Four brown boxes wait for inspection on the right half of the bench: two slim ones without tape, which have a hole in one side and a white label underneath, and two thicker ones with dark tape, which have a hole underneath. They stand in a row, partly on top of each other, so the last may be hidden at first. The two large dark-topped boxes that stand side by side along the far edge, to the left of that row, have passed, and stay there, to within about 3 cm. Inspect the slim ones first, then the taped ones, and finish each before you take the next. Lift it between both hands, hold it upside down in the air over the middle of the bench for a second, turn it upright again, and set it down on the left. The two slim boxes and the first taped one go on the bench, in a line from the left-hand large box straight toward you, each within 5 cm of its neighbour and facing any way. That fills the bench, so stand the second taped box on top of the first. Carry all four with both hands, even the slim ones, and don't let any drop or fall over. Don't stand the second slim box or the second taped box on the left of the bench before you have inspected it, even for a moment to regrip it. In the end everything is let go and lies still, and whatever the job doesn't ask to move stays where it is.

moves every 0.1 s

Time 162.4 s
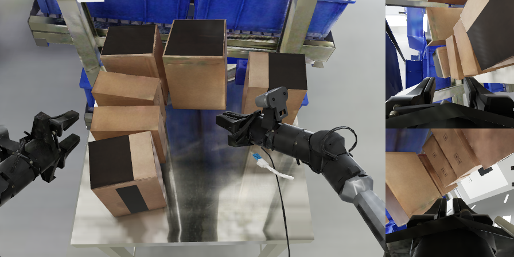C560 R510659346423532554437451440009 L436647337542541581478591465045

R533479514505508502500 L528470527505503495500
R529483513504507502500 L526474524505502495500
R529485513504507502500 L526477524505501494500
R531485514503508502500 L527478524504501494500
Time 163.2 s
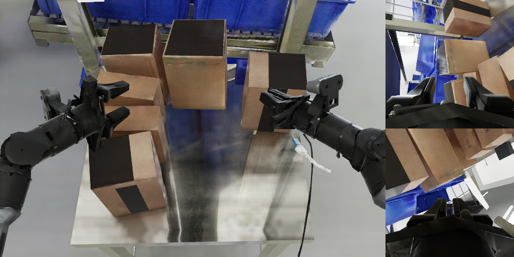C560 R531649353434526570427456447009 L460640347560538571486592463045

R535496514500509501500 L529478523505498494500
R537499514500509502500 L530477523506497495500
R536501514499509502500 L528476523507497495500
R537507515497509502500 L528475523508496496500
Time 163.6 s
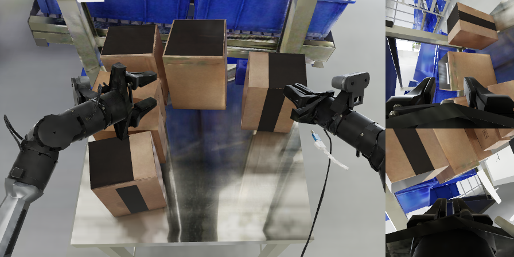C560 R546648356443526578421457456009 L475640353566537565490591459045

R538512515496508502500 L528474523509496497500
R536515515495508503500 L526473522510496497500
R535520516493507503500 L526472522513496499500
R535524516493507503500 L527471522515496500500
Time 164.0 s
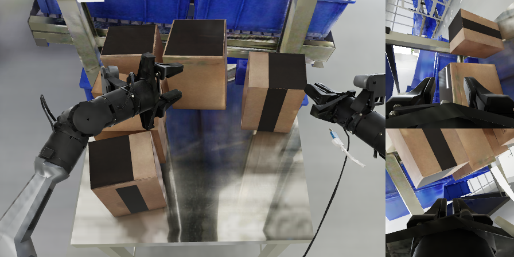C560 R558651358450528582418455465009 L489641359568538563489590458045

R532523514493506504500 L525469521516495500500
R530527515492505505500 L524470521517495500500
R528531515491504505500 L525470522518495500500
R523530514492503505500 L521468520519495500500
